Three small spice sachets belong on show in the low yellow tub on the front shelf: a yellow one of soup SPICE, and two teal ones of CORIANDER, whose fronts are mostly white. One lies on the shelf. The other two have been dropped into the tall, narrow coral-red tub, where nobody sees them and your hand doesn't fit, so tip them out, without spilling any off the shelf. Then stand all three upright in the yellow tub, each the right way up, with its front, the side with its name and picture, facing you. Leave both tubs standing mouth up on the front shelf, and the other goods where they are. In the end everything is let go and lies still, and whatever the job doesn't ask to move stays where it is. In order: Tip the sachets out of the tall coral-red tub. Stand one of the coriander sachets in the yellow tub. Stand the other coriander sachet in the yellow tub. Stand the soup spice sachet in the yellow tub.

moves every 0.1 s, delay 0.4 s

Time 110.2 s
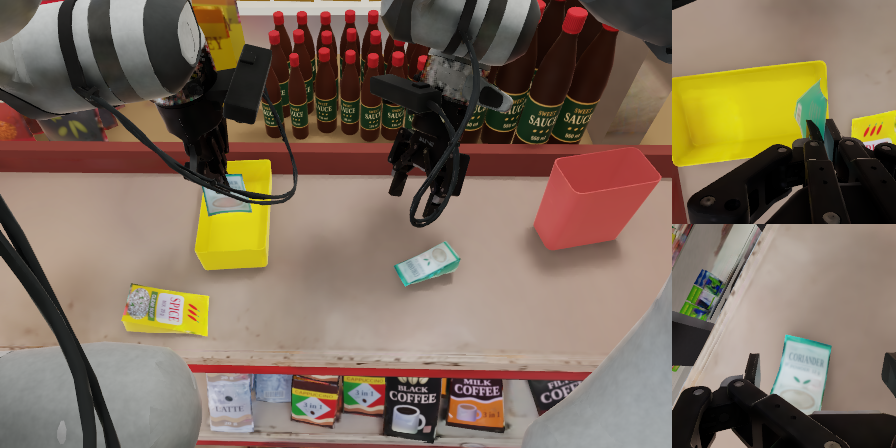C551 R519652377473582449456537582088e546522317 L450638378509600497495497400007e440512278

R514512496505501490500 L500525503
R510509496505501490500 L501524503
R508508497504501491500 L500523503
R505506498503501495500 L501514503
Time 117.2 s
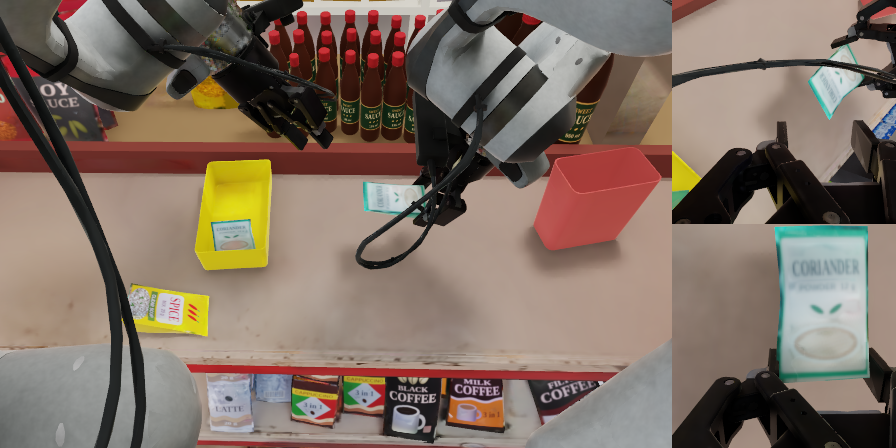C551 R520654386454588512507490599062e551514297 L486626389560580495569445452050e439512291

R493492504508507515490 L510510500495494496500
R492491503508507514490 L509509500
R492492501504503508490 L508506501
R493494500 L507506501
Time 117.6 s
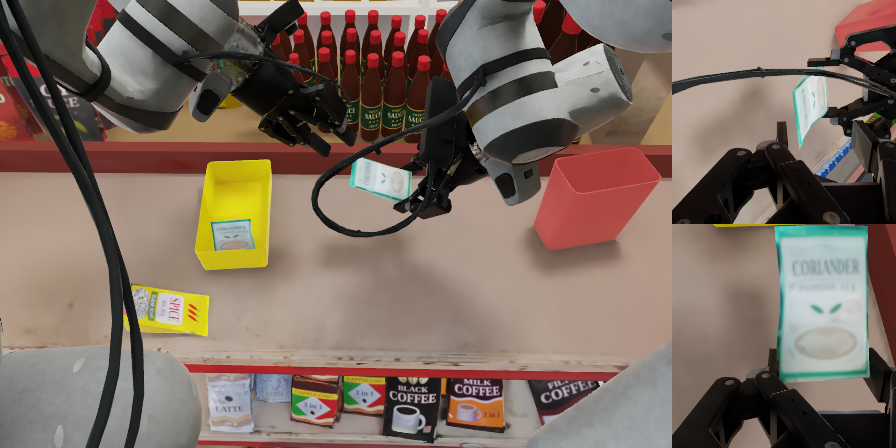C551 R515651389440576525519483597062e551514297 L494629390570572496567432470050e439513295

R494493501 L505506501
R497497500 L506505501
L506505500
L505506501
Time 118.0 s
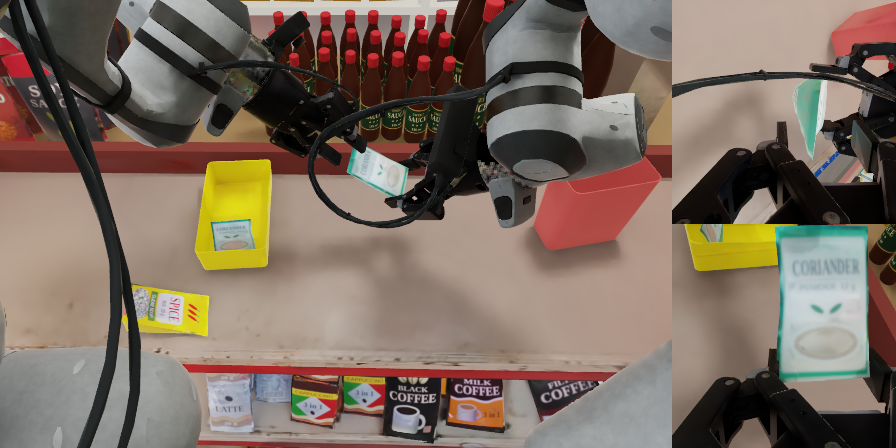C551 R511647390431563535529479594062e552514296 L497633389571570496567430474050e439514299

L503504501
L502502501
hold
hold
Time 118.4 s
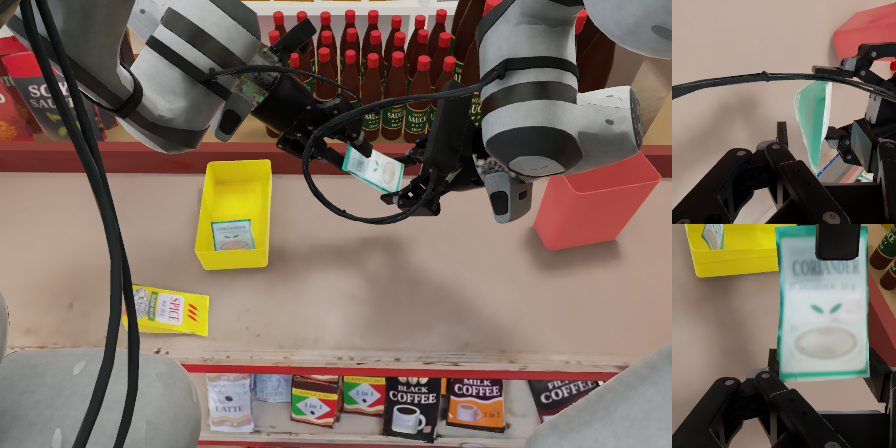C551 R510647390431563535529479594062e552514295 L499634389571570496567430474050e440514300

hold
L500500501500500500460
L500500500500500500460
L500500500500500500460
L500500500500500500463
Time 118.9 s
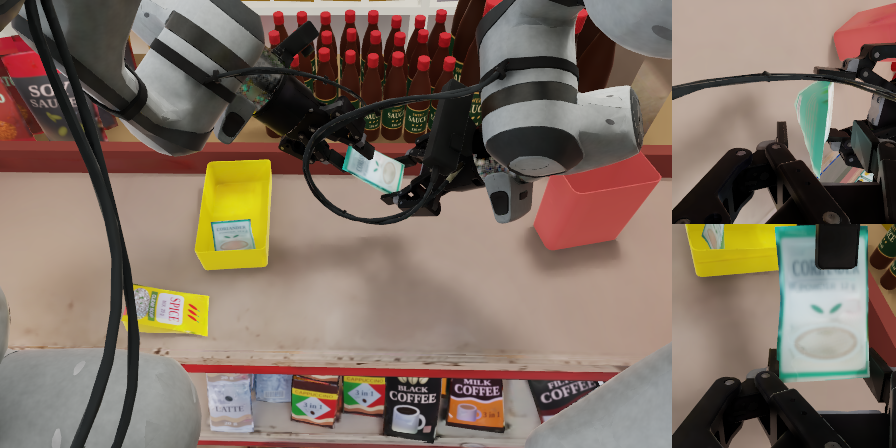C551 R510647390431564535529479594062e552514295 L500635389571570496567430474050e440514301

L500500500500500500473
L500500500500500500483
L499500500500500500493
L499500500500500500493
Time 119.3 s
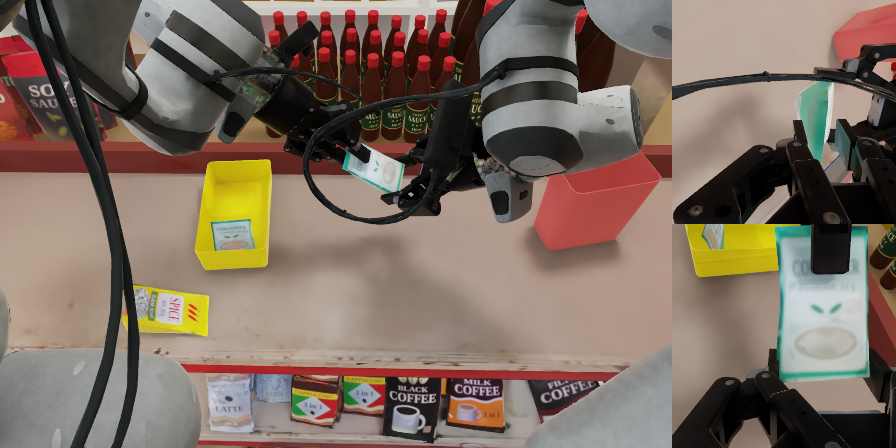C551 R510647390431564535529479594062e552514295 L500635389571570496567430474022e440514301

L499500500500500500493
R500500500500501500526
R500499500500501500526
R505495497500500500526 L490494501502502502493
R509490495501500500519 L481488501504505503493
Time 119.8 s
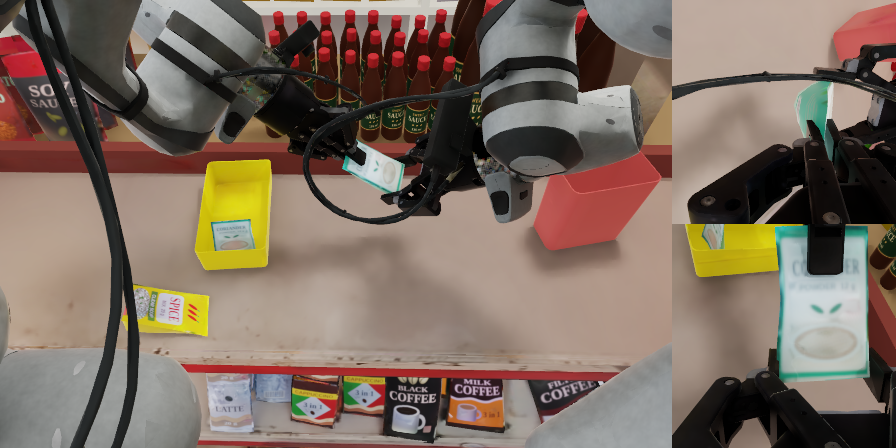C551 R510647390431564535529479594062e552514295 L500635389571570496567430474007e440514301

R513488493500500500511 L476487502506509507493
R512489493 L476493501508512509493
R509491494 L478498502509514510493
R508492496 L477499502509514510493
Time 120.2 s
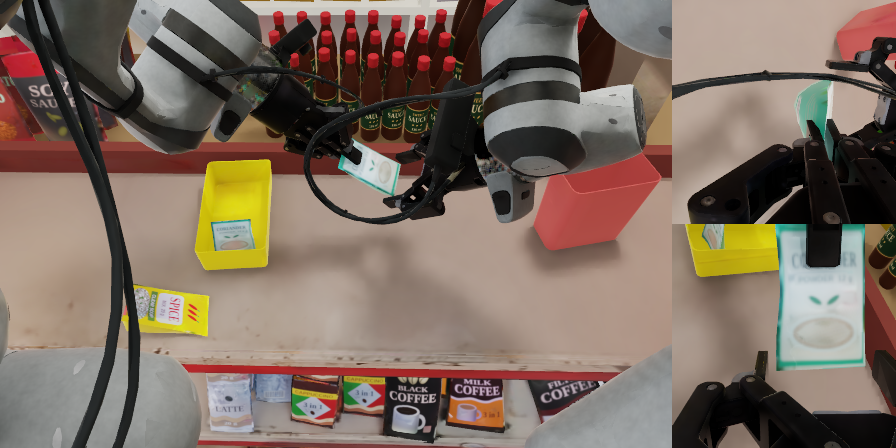C551 R512645389432564536529479593081e553513294 L497634390570571496568432471007e440514300

R507493495 L475498502508514510493
R507493495 L477498502508514510494
R507492495 L476499502507515510494
R508492496 L476499502507515510494
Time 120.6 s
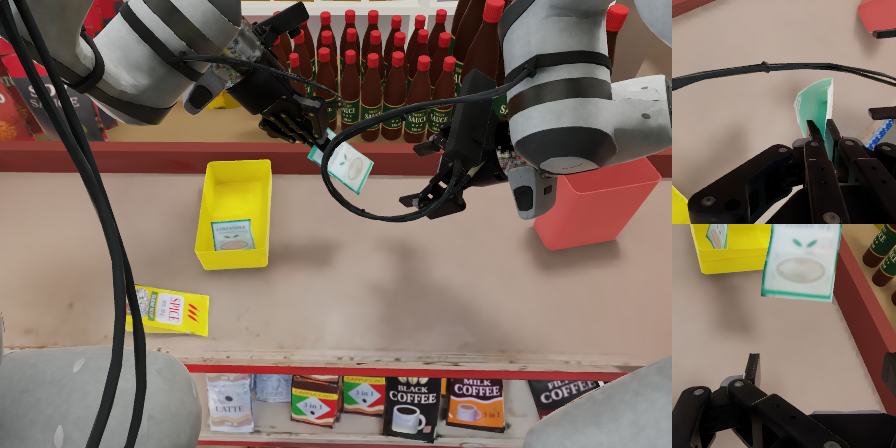C551 R517641387432564536529479593088e556512286 L485632391557582494568448448007e439513296

R505495498 L476499503506515509494
L476499502505515509494
L476500502504516510494
L477501503504516510494
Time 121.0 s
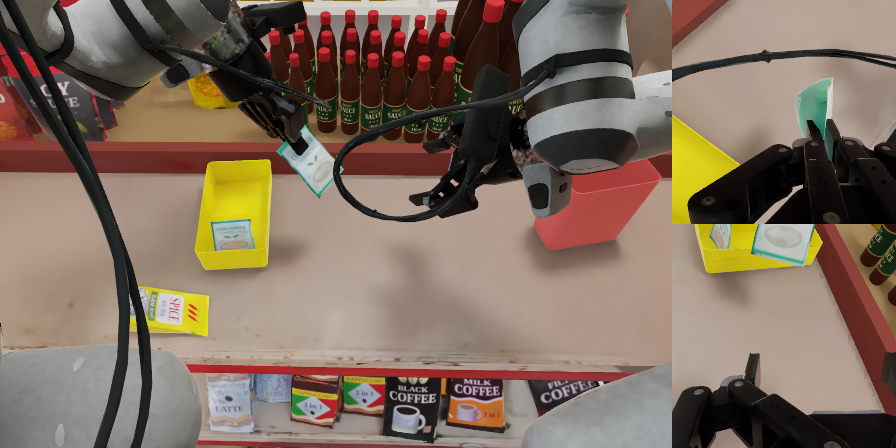C551 R520638385432564536529479593088e558512282 L476631392545589493562463431007e438513294

L477502503504516509494
L476504503503516509494
L477507503502516510494
L478508504502517510494
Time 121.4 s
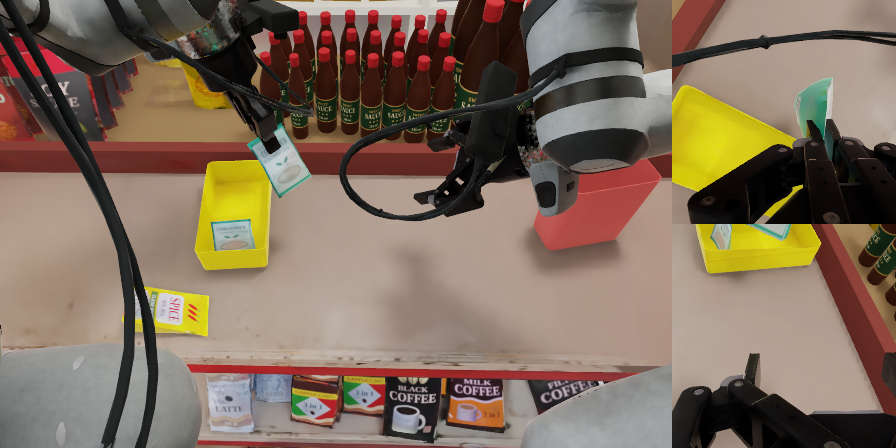C551 R521637385432564536529479593088e559512280 L466632393530595491548477415007e438513294

L480511504501517509494
L481513504501516509494
L485518503501511506494
L488521503501505503494
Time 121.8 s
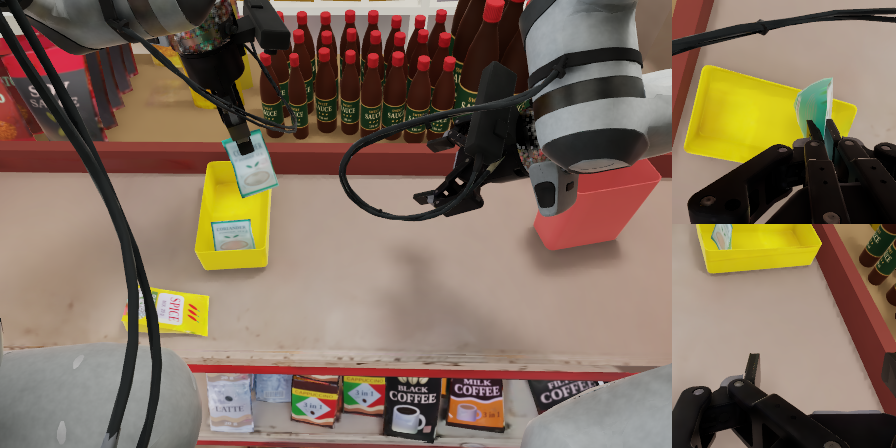C551 R520637385431564535529479593088e559512280 L456634394514599490528486405007e438513296

L492524501
L496524501
L501524501
L501523501
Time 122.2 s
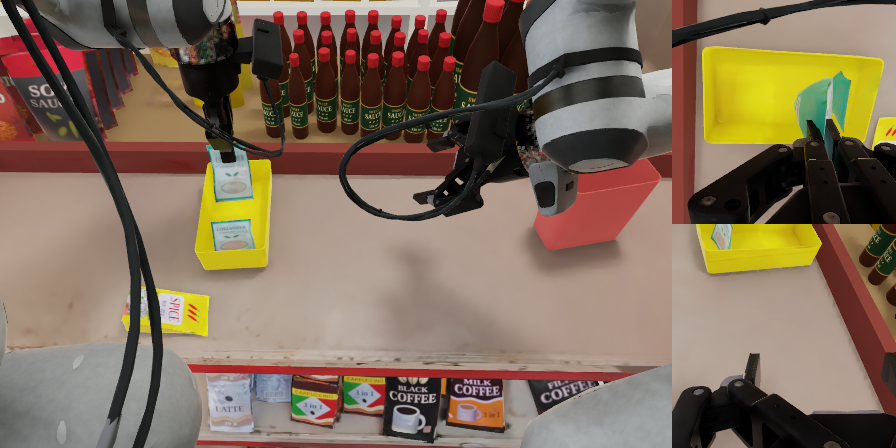C551 R520637385431564535529479593088e559512281 L448642395502599490510490401007e437514301

L501514501
L500509501
L500508500
L501512500
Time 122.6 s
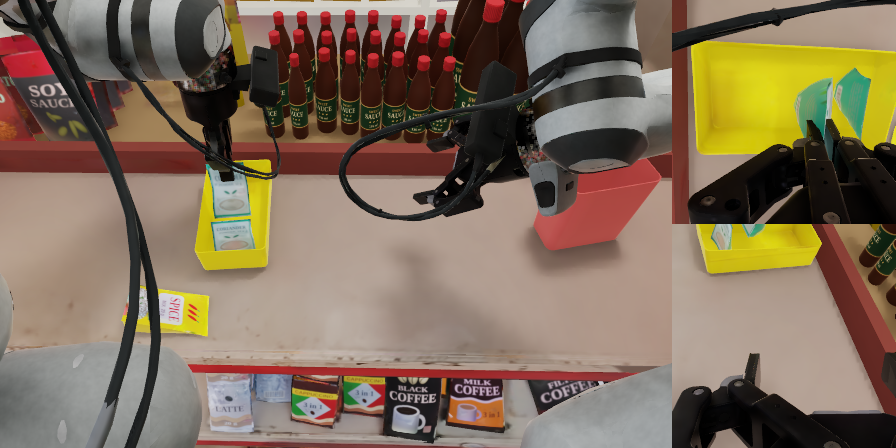C551 R520637385431564535529479593088e559512281 L447652395502599490509490401007e436516306

L501513501
L501507501
L500505501
L501505501
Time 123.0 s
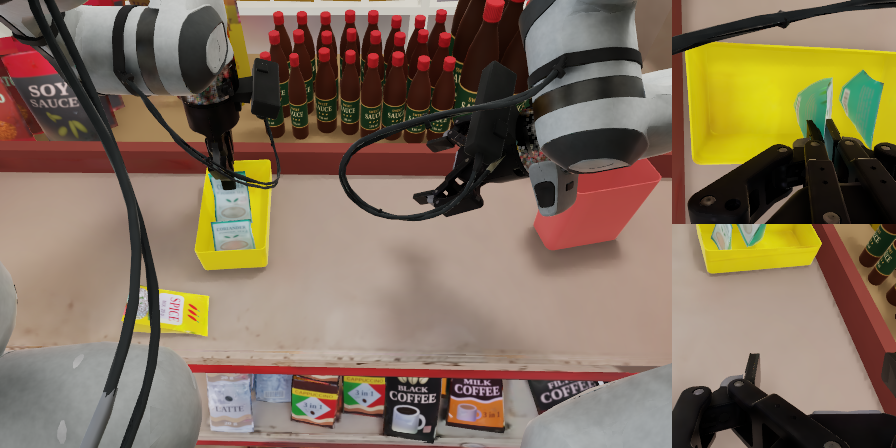C551 R520637385431564535529479593088e559512281 L447656395502599490509490401007e436517310

L501508500
L501505500
L501505500
L500505501
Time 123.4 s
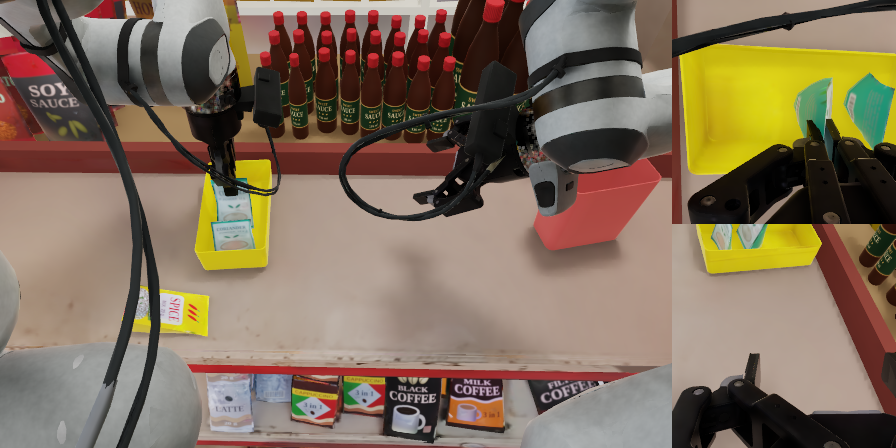C551 R520637385431564535529479593088e559512281 L447659396502599490509490401007e436518312

L500505501
L501502501
hold
hold
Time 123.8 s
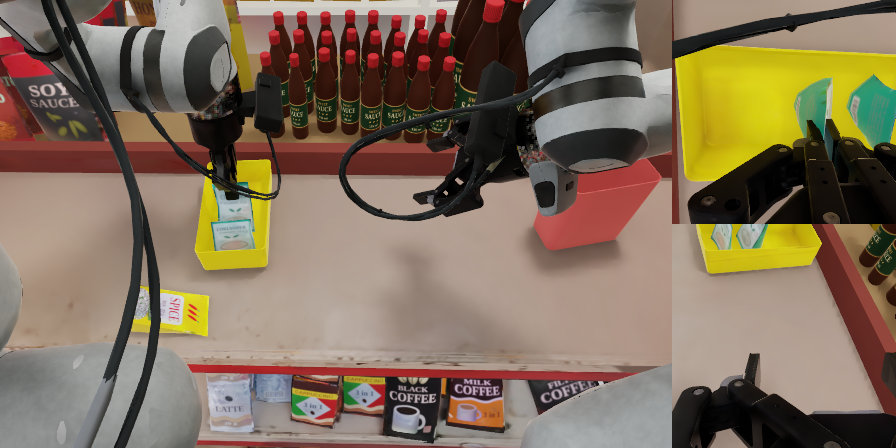C551 R520637385431564535529479593088e559512281 L447661395502599490509490401007e435519313

hold
L501500500500500500520
L500500500500500500520
L500485502500500500518
L500471503500500500509
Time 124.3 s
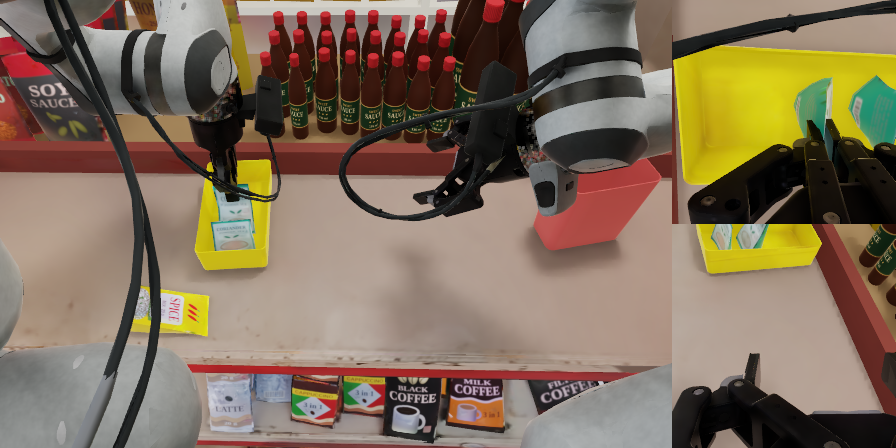C551 R520637385431564535529479593088e559512281 L447662396501599490509490401007e435519314

L498461500500501499500
L496465496500501498500
L493483493
L493495491500501498500
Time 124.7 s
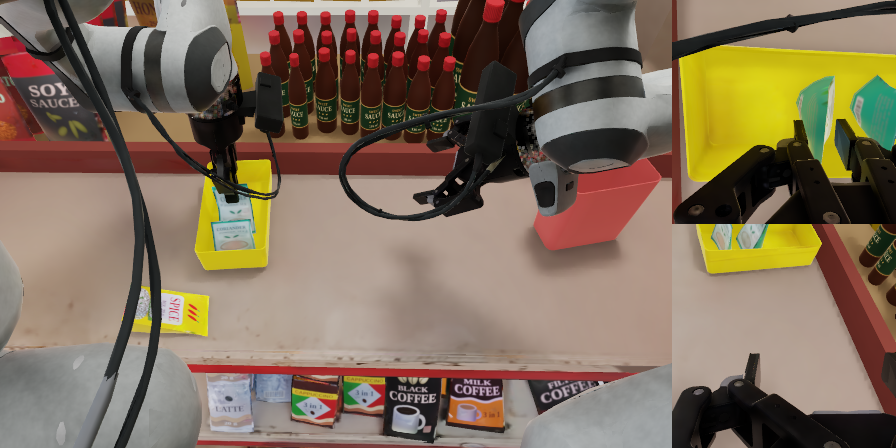C551 R520637385431564535529479593088e559512281 L447657397501600491510491401027e436518311

L494500491
L495498493
L495496494
L496498494500501499500
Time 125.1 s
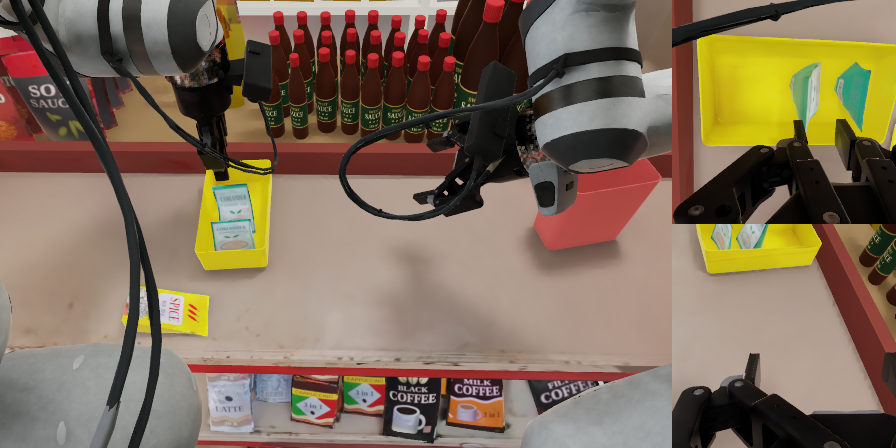C551 R520637385431564535529479593088e559512281 L445647395503600491508491401027e436515303

L495498493
L496498494
L498498497
hold
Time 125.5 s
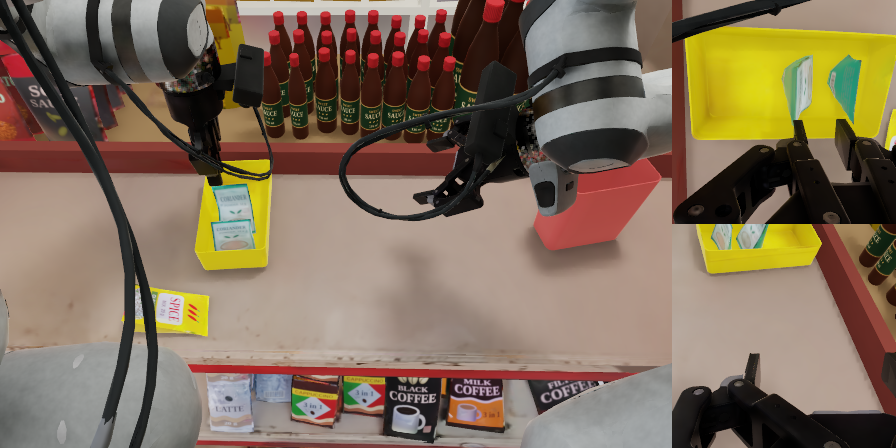C551 R520637385431564535529479593088e559512281 L443647393503600491508491401027e436514301

hold
hold
L491502489500501498540
L483505479501501497540
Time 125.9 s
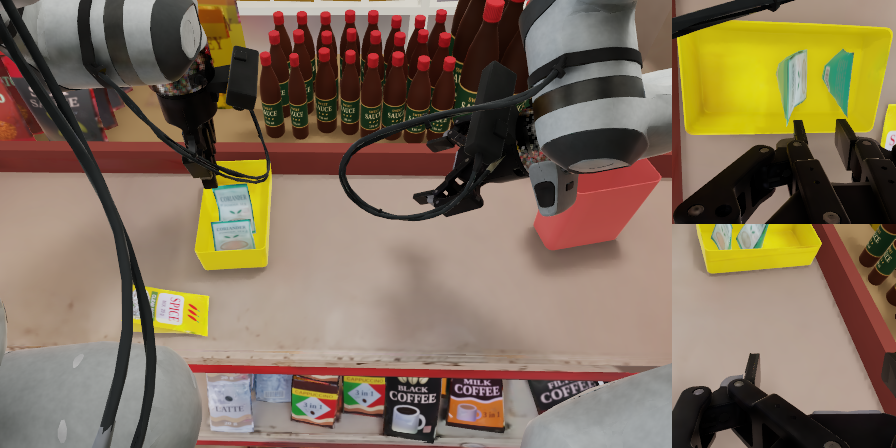C551 R520637385431564535529479593088e559512281 L441647391504600491507491401027e436514299

L477508473502501497540
L480508475502502497540
L482510477501502497539
L481511478501501497530
L481511477502501498521
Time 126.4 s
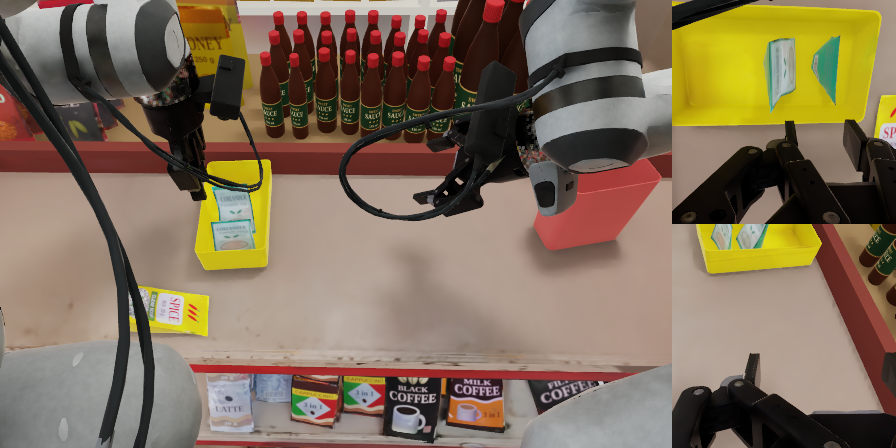C551 R520637385431564535529479593088e559512281 L435649385507599492506492401048e435513296

L482511477502502498512
L481511476502502497500
L481511477501501497500
L481511477501501497500
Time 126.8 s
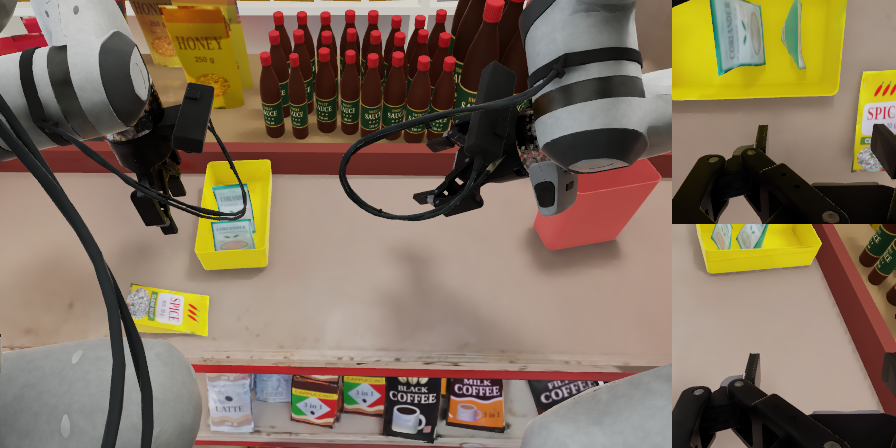C551 R520637385431564535529479593088e559512281 L427653375511599493503493400085e434512291

L482511477501502498500
L482512477502501497500
L483511479502501498500
L490506487
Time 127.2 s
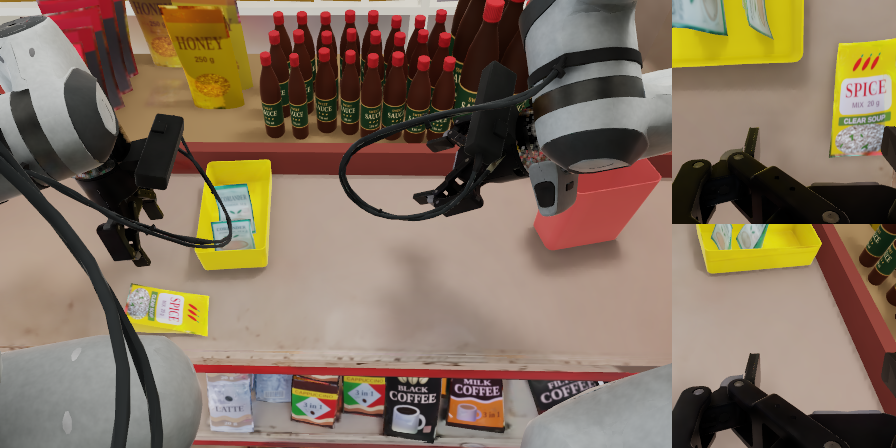C551 R520637385431564535529479593088e559512281 L419658365514599494501494400088e433512288

L493505491501501499500
L493505491501502497500
L494505492
L496505495501501499500
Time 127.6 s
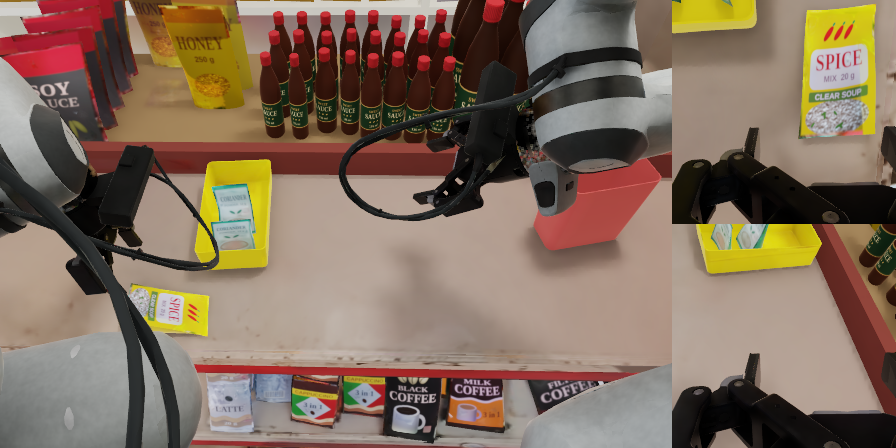C551 R520637385431564535529479593088e559512281 L413663357517598496499496400088e431512287

L497505496501501499500
L497505495
L497505496501501498500
L499505497
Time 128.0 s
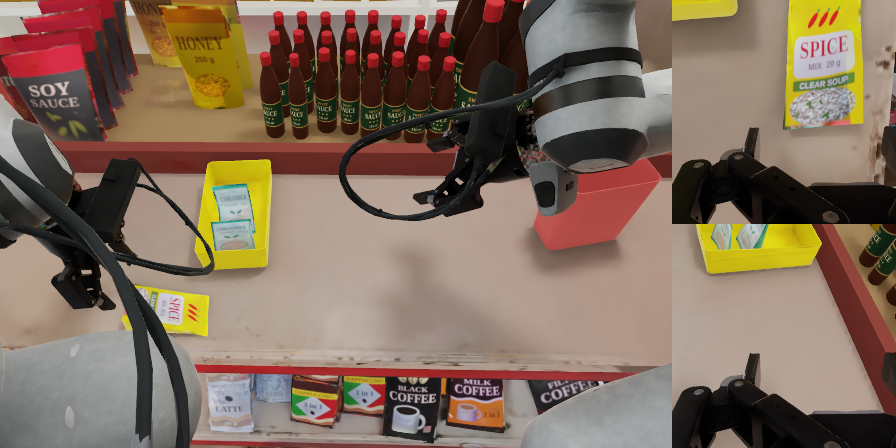C551 R520637385431564535529479593088e559512281 L410664354519598497497497400088e430512287

L498506496501500498500
L500506499501501499500
L502506500501501498500
L502508501
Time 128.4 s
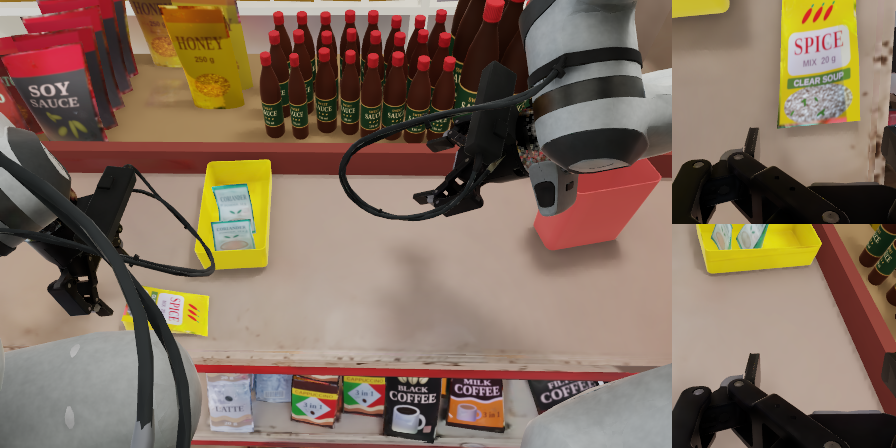C551 R520637385431564535529479593088e559512281 L409666352521598498496498400088e429512288

L501506501501501499500
L501502501
hold
hold
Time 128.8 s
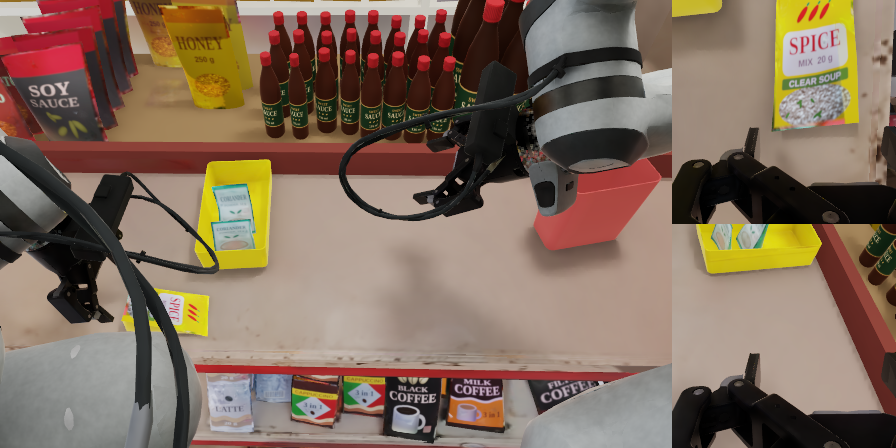C551 R520637385431564535529479593088e559512281 L409669351524597498496499400088e428512291

hold
hold
L501503500
L502506500
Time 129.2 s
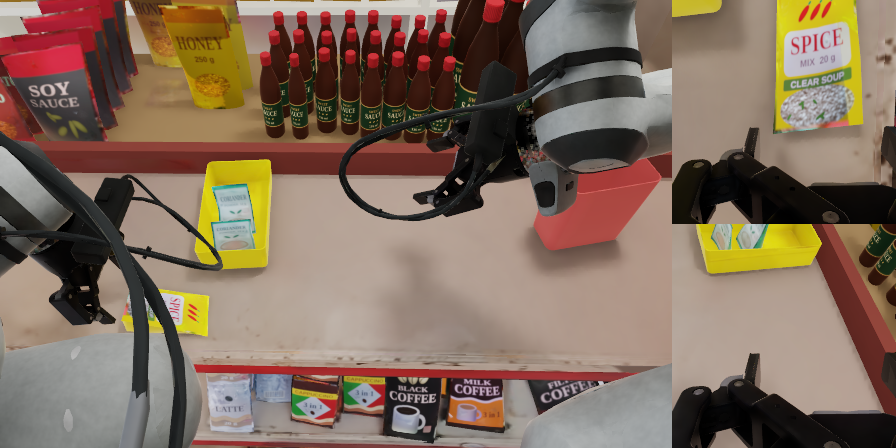C551 R520637385431564535529479593088e559512281 L409670352524597499495500400088e428513293

L502509500
L502510501
L502510502
L502510502
L501507501
L501505501
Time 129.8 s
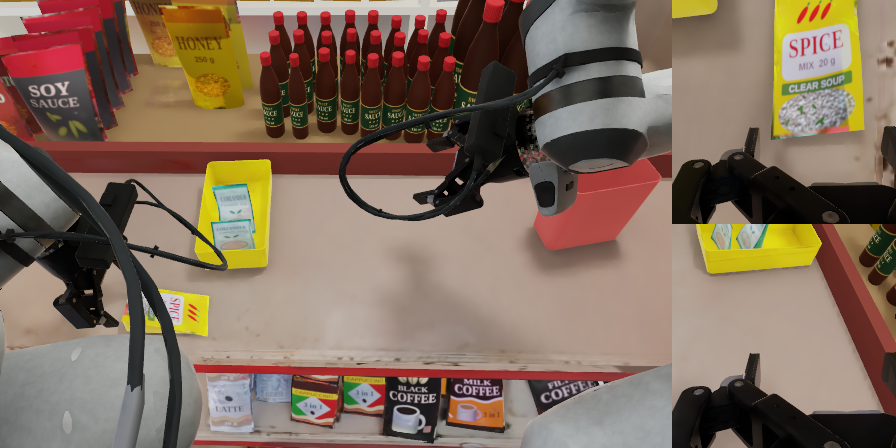C551 R520637385431564535529479593088e559512281 L410672351524597499495500400088e427513296

L501506501
L502508501
L501507501
L501505502
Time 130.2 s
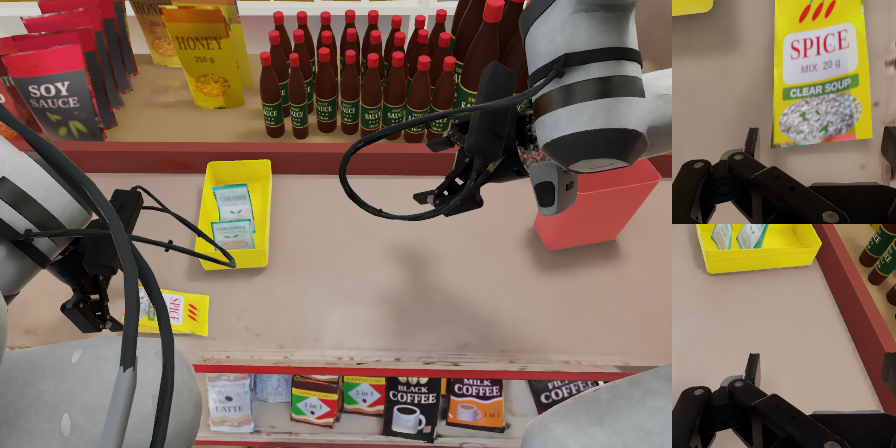C551 R520637385431564535529479593088e559512281 L411675351524597499495500400088e427514300

L501506501
L501506501
L501504501
hold
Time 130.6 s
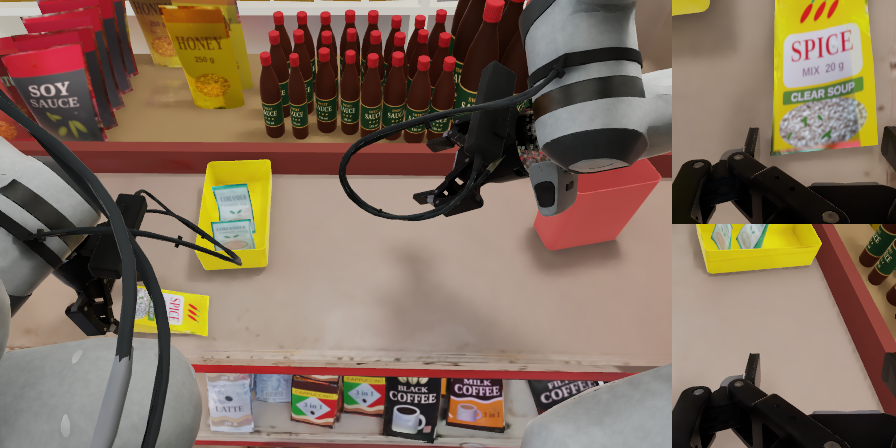C551 R520637385431564535529479593088e559512281 L411677351524597499495500400088e427515304

hold
hold
R488495502495501501462 L500500501500500500460
R475490505489501502462 L500500500500500500460
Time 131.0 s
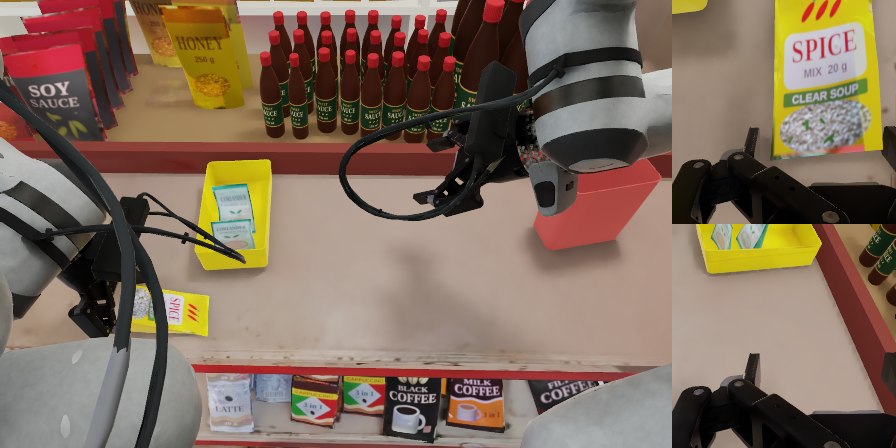C551 R520637385431564535529479593088e559512281 L412679351524597499495500400088e427516305

R467486507487500501466 L499500500500500500460
R470487508487501500475 L500500500500500500460
R472488506487502500484 L500486500501499498460
R471488506487501500493 L500473500503498497460
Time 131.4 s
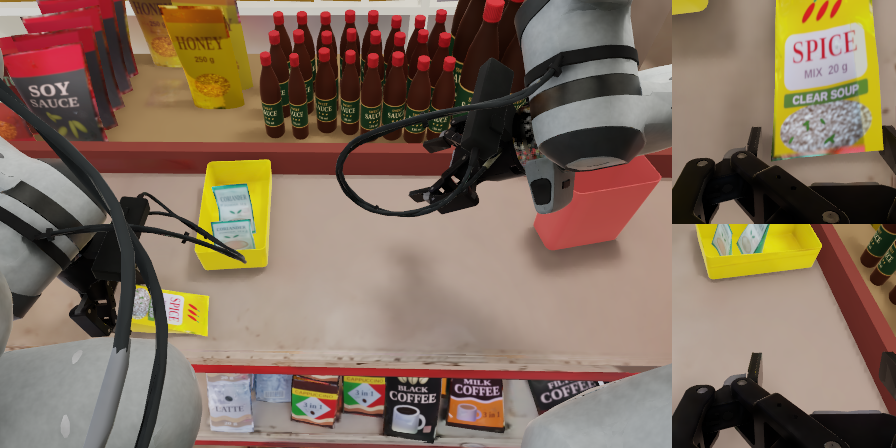C551 R515635385430565531530487594075e558512281 L412679352524597499495500400076e427516305

R471487507487501500500 L502461502506495493490
R472488507487502500500 L504463502509493490490
R470487507487502499500 L508470512509493488490
R470487506487501499500 L512475520510493488490
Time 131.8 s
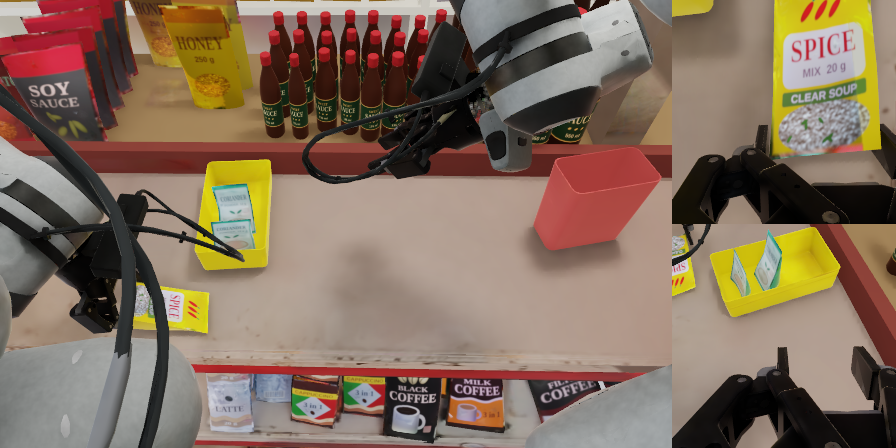C551 R503630388430568521532503595050e556512283 L412676352525597500495502400076e427515301

R471487507487501499500 L515480526509494489490
R472487508487502499500 L516482528509494489490
R471488507487502498500 L517485529509494488490
R469487506487502497500 L516486530510493488490
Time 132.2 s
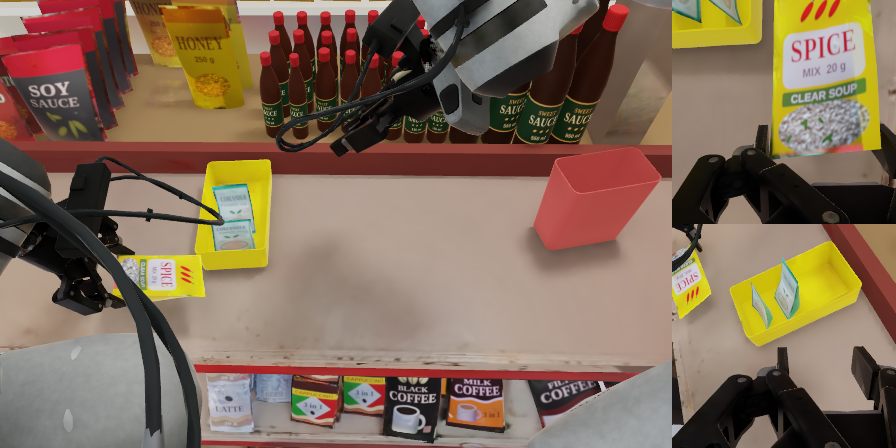C551 R489624391431572508535523591050e552512288 L415660357540590517508515402076e429512283

R470489507488502497500 L516489530509493488490
R470489507488502497500 L517488530509494488490
R469493505487502497500 L516488530509495487490
R468494504487502497500 L515488529509494487490
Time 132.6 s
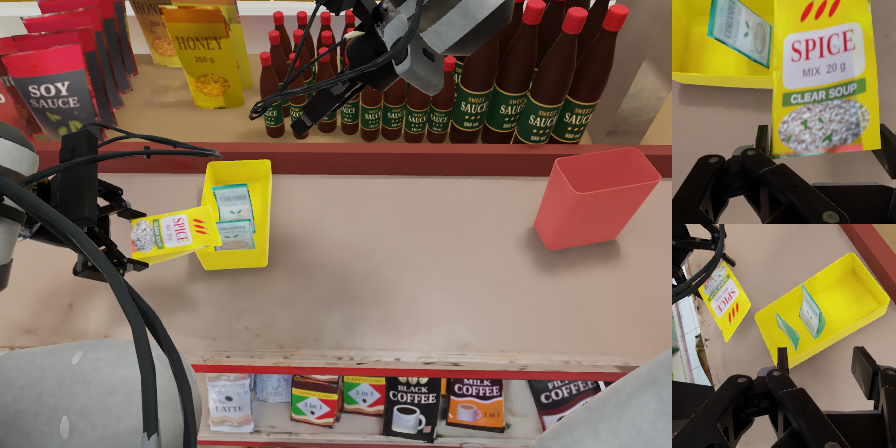C551 R478620393432573498538538585050e549514294 L421654368550580532520525405076e428512282

R468501502488502497500 L512490523508494487490
R472505500489501496500 L510492516508495488490
R484505500493501497500 L505496507505497493490
R491506499493501497500 L503496507505497492490
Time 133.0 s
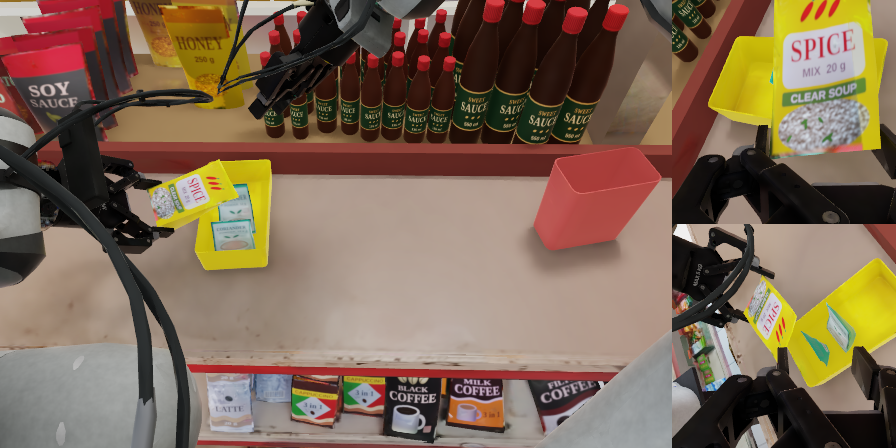C551 R464616395434574486542552575050e544516302 L427649380560565546534532411076e427512288

R494508496491502497500 L506493509507496489490
R491511497494501498500 L506493508509495486490
R492509499 L506494506509495487490
R494506497 L506491505506498492490
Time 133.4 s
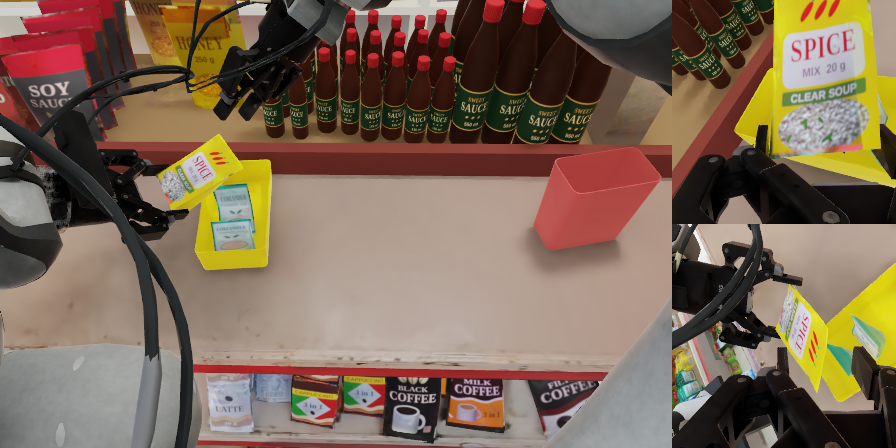C551 R454618394437574477546560566050e539520310 L431646386565551556544534417076e425513295

R495505497 L505493502
R496506498 L504492503
R496505499 L503495501
R496505499
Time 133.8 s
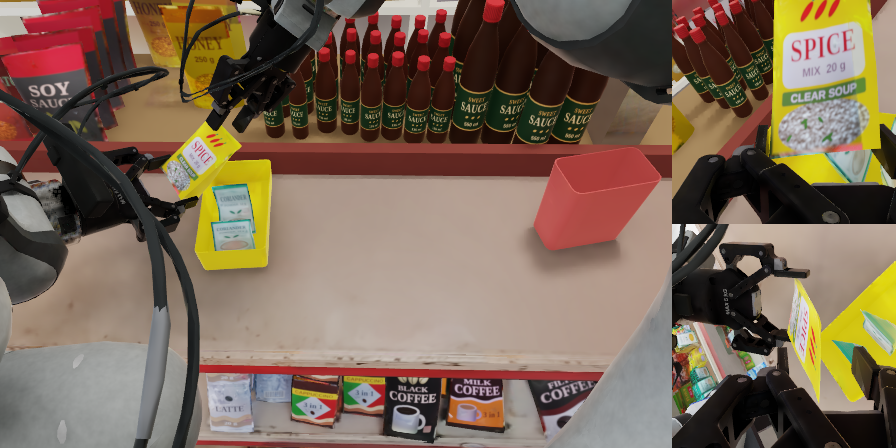C551 R450622393439574472548563561050e537522313 L434643389569532565556534424076e424515301

R496505499
R498504499
hold
hold
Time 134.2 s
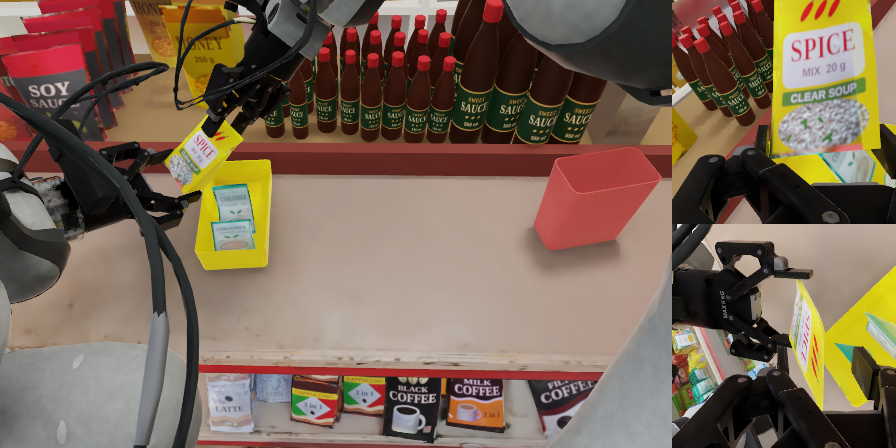C551 R449624392439574472548563561050e536522313 L435641390569531565556534424076e424515301

hold
hold
hold
hold
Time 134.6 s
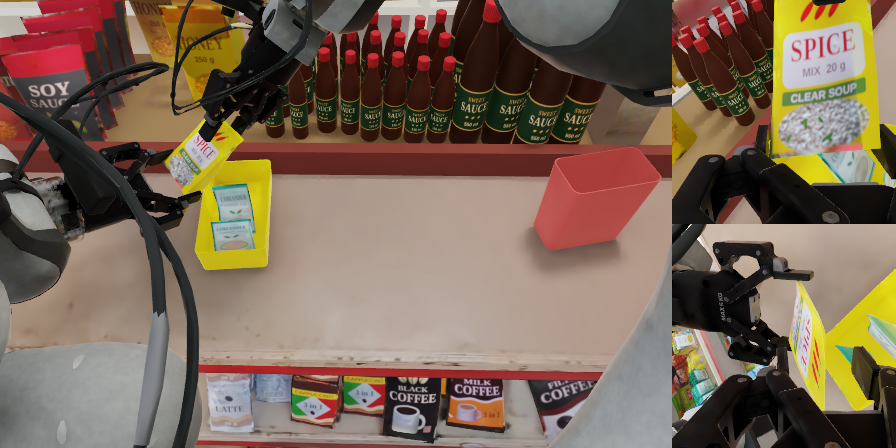C551 R448625391438574472548563561050e535523314 L435641390569531565556534424076e424515301

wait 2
R500499500500499500460
R500499500501498500460
R500498500501497500460
R500498501501497500462
R499499501501498500471
R500500501500499500481
R500501501500500500490
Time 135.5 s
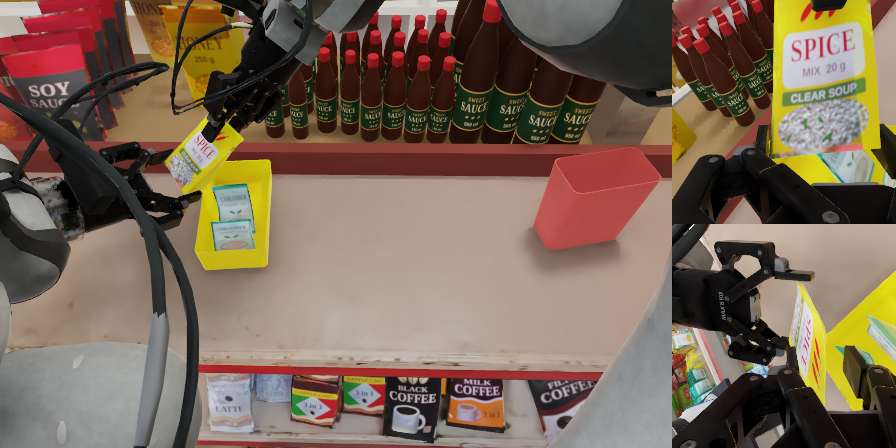C551 R448625391439574472547562562029e535523313 L435641390569531565556534424076e424515300

R500501501500500500493
R500501501500500500493
R500501501500500500493
hold
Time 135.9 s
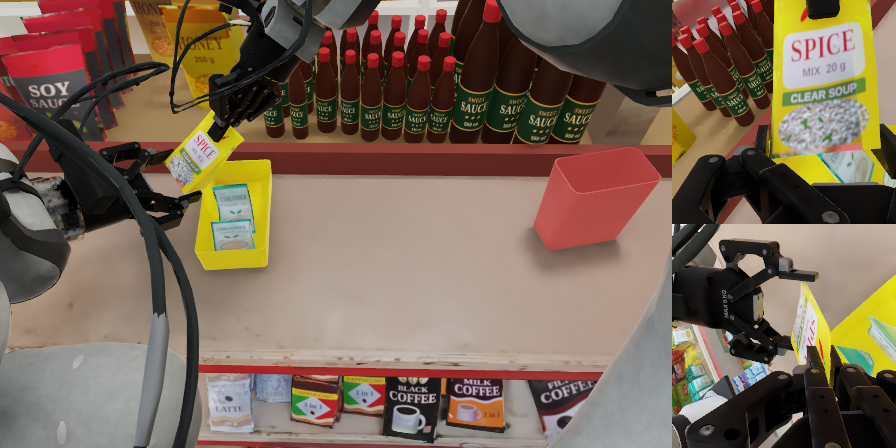C551 R448624391439574472546562563008e535523314 L435641390569531565556534424076e424515300

L500500500500500500514
L500500500500500500512
R506494505503498499493 L495498495500500500512
R510487508505495497493 L489496490500500500506
R507486510508491495493 L486494487
R502492510510489494493 L488494488
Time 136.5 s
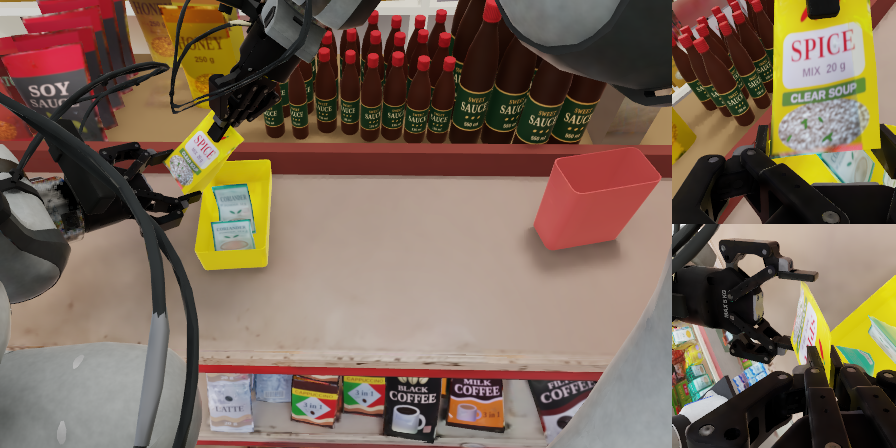C551 R448625392439574472546562563008e535523314 L435641390569531565556534424082e424515300

R498500511511488493493 L492496491
R497501513511488493493 L492496492
R497500513511487493493 L492497492
R497500513510487493493 L492497492
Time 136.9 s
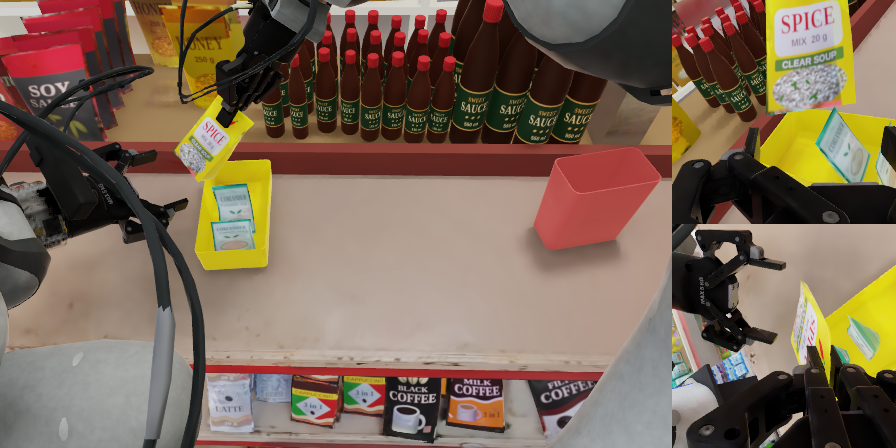C551 R451621396447581475541551575008e535523314 L430639385569531565556534425088e423514296

R497501512509487492493 L493497492
R497501513509487492493 L493496492
R497503512509487492493 L495497495
R497504511508486492493 L498499498
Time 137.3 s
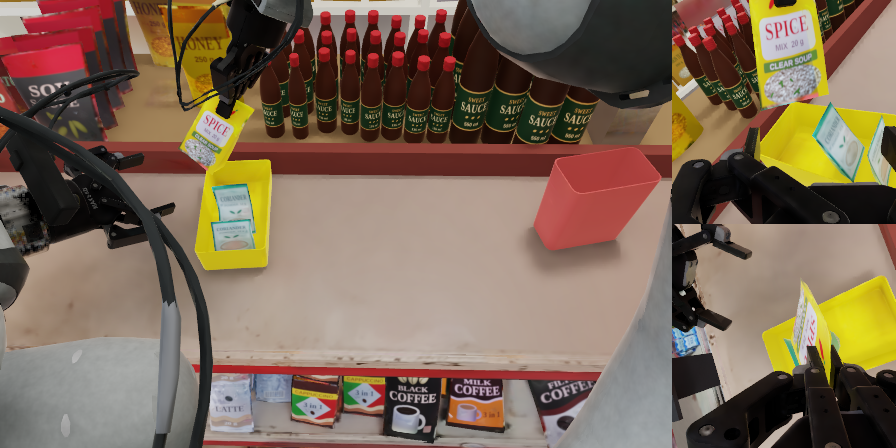C551 R450622402458588479531536588008e532525316 L427637382569531565556534425088e422514293

R497506509507486491493
R498507509507486491493 L501502501
R498509507507486491493
R499510506506486491493
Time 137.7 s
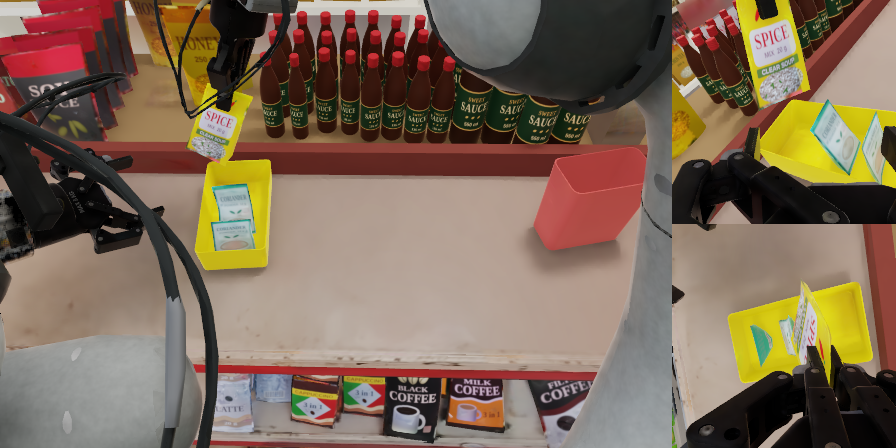C551 R449624408474595486513518598008e528529319 L425636380569531565556534425088e422513290

R499511505505486490493
R499511504505486490493
R499514503503490493493
R499518502501495496493
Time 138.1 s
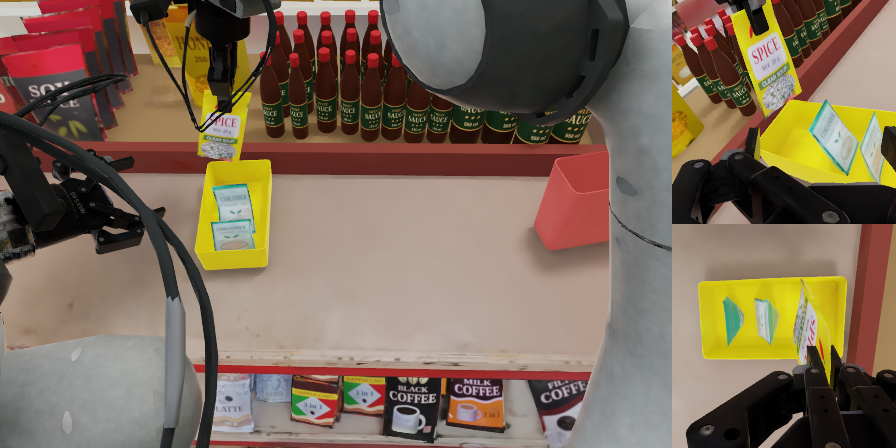C551 R448627411487599491496508600008e523532321 L425636380569531565556534424088e422513290

R501522503
R499523502
R499522499
R500520498
